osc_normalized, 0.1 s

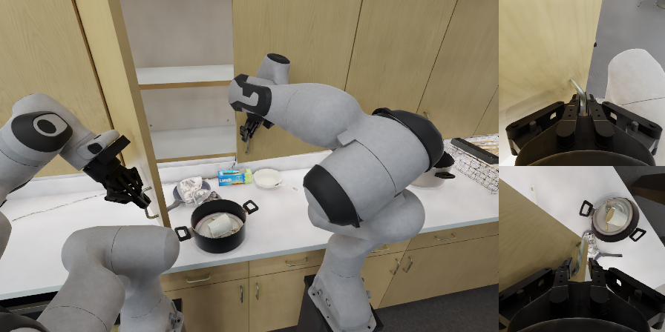R 423 -79 467, 39 20 -90, -66 74 -13, 29. L 124 265 446, -17 -57 -80, -96 28 1, 8. Camera -451 86 889, 83 -16 -53, -19 -98 0

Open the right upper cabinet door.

[-0.013, -0.014, 0.037, 0.000, 0.000, 0.000, -0.66, 0.000, 0.000, 0.000, 0.000, 0.000, 0.000, 1.00]
